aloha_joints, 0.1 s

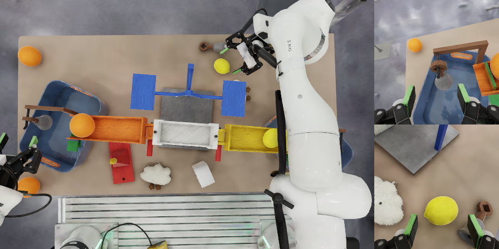R joints 20 59 -32 -53 65 84 -136, 712 -172 53, -25 63 -74, 81 56 20, 74. L joints -17 -53 31 -166 58 164 -23, 451 439 243, 79 1 -61, -10 -98 -16, 65. Camera 460 -8 931, 3 -2 -100, -1 -100 2
[-0.299, -0.918, 0.539, -2.892, 1.006, 2.863, -0.394, 0.78, 0.353, 1.037, -0.562, -0.916, 1.142, 1.463, -2.369, 0.89]

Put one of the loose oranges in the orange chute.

[-0.440, -1.190, 0.654, -2.861, 0.750, 2.403, -0.141, 1.00, 0.398, 1.019, -0.562, -1.000, 1.146, 1.518, -2.402, 0.90]
